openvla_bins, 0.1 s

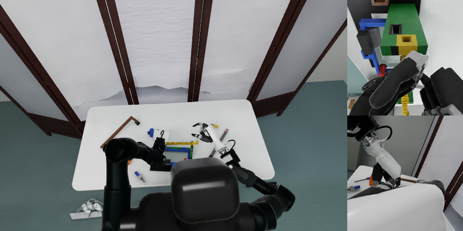R 101 78 1067, -99 -12 10, 14 -95 27, 37, tips -18 136 187, -13 184 188, -25 143 149, -46 148 144, -68 151 138. L -42 161 1167, 37 52 77, 5 -84 54, 10, tips 45 123 188, 46 176 194, 49 130 148, 69 134 140, 89 138 129. Camera 1182, -1 -57 -82

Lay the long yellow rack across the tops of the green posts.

128 128 128 128 128 128 116 128 128 128 128 128 128 128 128 128 128 128 128 128 128 128 128 128 128 128 128 128 0 128 128 128 128 128 128 128 128 128 128 128 128 128 128 128
